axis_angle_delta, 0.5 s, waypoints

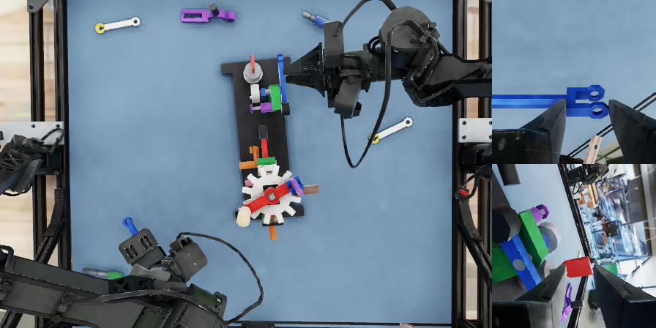R 155 -63 121, -5 97 -23, 29 24 93, 22. L -234 192 77, -25 25 -94, -82 -57 7, 35. Camera 4 2 697, -2 3 -100, 0 -100 -3

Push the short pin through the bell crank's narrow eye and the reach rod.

right position: 5.6 -3.2 -3.3; rotation: -0.17 0.79 -0.59 36.9; gripper: 2.1
left position: 0.0 0.0 0.0; gripper: 0.0
